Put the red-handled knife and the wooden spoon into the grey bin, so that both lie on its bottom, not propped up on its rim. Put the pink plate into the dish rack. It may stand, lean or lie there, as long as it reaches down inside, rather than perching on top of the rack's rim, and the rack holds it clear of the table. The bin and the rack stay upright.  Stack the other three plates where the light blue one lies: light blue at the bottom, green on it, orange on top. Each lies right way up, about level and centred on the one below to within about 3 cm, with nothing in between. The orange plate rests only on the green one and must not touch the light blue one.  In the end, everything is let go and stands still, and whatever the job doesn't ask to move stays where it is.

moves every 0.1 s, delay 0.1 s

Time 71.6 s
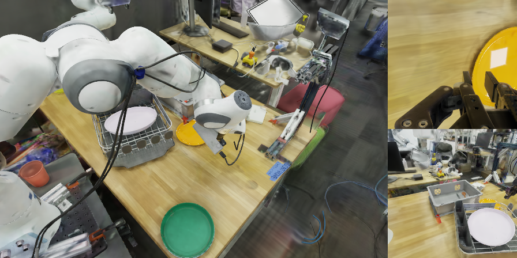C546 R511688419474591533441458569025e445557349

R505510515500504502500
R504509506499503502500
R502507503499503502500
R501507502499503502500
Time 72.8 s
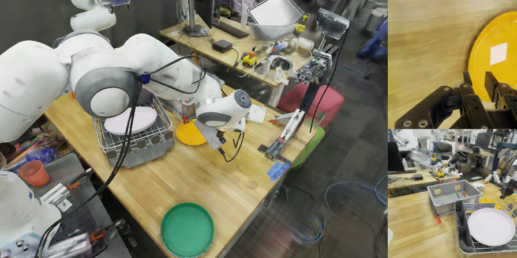C546 R512691423473590533444457571025e446562352

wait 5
R498507503
R496515506
R494522508
R493527509
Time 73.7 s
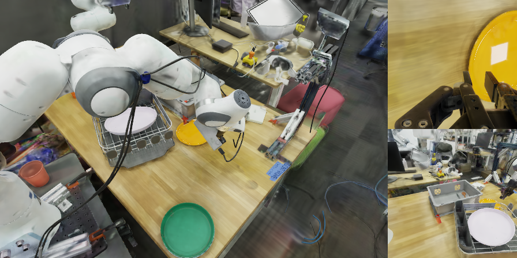C546 R512693423474591533444458571025e446563353

R494526510
R496523510
R499517509
R500513508
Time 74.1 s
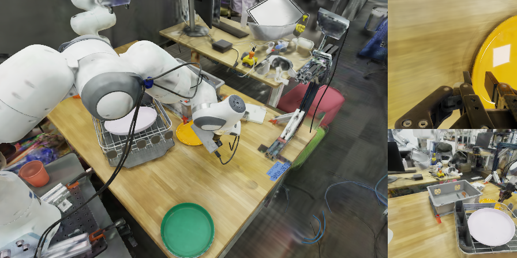C546 R509699425474591532444458571025e446566354

R501509507
R501506507
R502504506
R502503506
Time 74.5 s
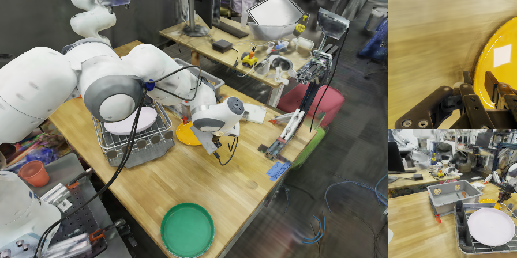C546 R509701425474591532444458571025e447568355

R502503505
R501503505
R501503504
R501503502
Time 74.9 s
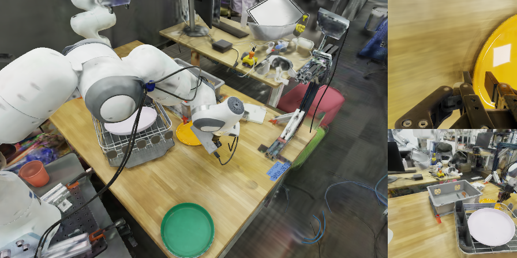C546 R509701426474591533444458571025e447568355

hold
hold
hold
hold
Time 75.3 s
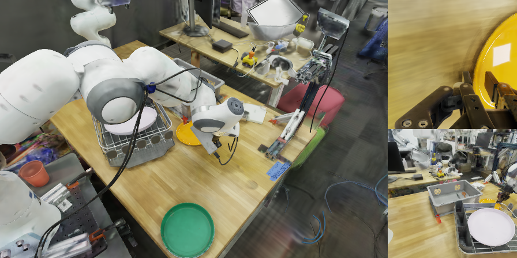C546 R509702427474591533444458571025e447569355

hold
hold
hold
hold
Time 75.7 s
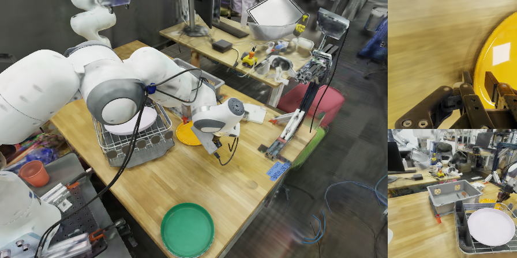C546 R510702427474590534444457571025e447569355

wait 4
R498500499500499500475
R498500499500499500475
R498500499500499500480
R499500499500499500490
